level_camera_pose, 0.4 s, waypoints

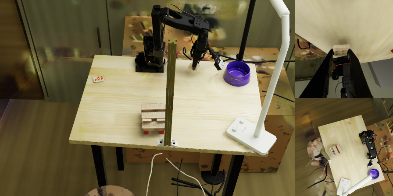R 161 947 1021, -9 100 2, -43 -2 -90, 23. Camera 991, 0 74 67, 100 1 0
R540737505491600502457498410023

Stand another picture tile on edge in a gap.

R539728490522597489437506423018
